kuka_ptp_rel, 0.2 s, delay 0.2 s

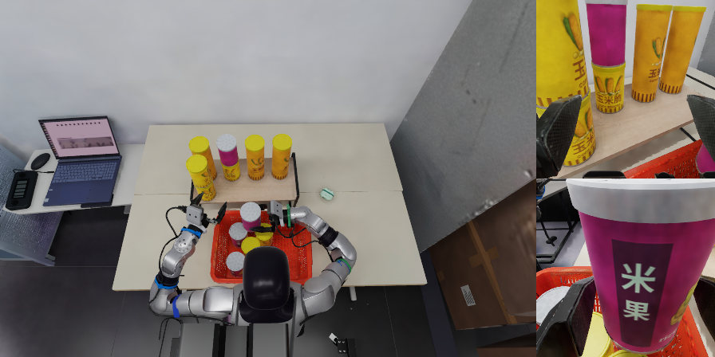R joints -57 -47 36 -11 61 25 41, 275 47 205, 1 98 -18, 100 -1 0, 66. L joints -9 67 34 -37 -91 41 6, 311 173 288, 90 -43 -2, -43 -90 1, 81. Camera -129 11 1174, 50 -2 -86, -3 -100 1

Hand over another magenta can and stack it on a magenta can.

R: PTP_REL {A1 -0.26, A2 1.38, A3 0.95, A4 0.62, A5 -0.71, A6 -0.21, A7 -0.29}
R: GRIP(53.5)
L: PTP_REL {A1 -0.79, A2 0.21, A3 -0.90, A4 2.64, A5 2.05, A6 -0.72, A7 -1.33}
L: GRIP(81.5)
